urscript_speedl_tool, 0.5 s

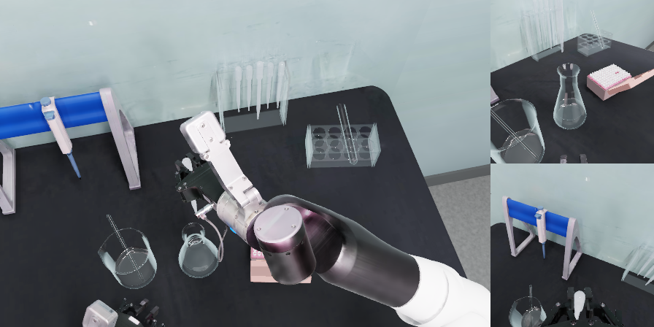R -90 732 402, -55 46 70, 79 0 62, 13. L -180 996 242, 46 48 74, 85 1 -53, 17. Camera 1103, 0 88 48, 100 0 0

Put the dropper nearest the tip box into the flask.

speedl(in_tool([-0.009, -0.029, -0.016, 0.04, -0.01, -0.01]), a=5) # right
rq_move(233) # right
speedl(in_tool([0.000, 0.000, 0.000, 0.00, 0.00, 0.00]), a=5) # left
rq_move(193) # left
